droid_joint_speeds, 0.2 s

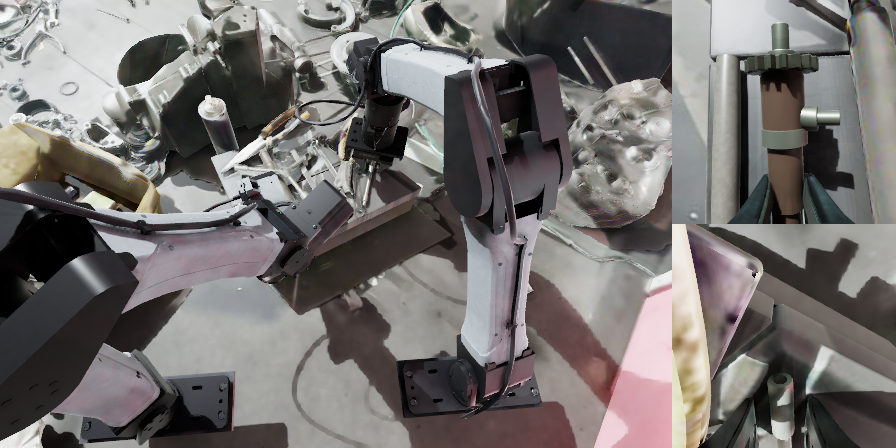R joints 15 127 94 -58 0 32, 400 -123 110, -1 0 -100, -29 -96 1, 26. L joints -49 97 45 -25 -35 -65, 268 69 121, 55 23 -80, 36 -93 -2, 17. Camera -8 -5 728, 42 -6 -91, -7 -100 3

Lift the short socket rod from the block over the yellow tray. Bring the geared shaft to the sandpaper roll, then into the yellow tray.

[0.00, -0.02, 0.03, -0.04, 0.00, 0.06, 0.77, 0.00, 0.00, 0.00, 0.00, 0.00, 0.00, 1.00]
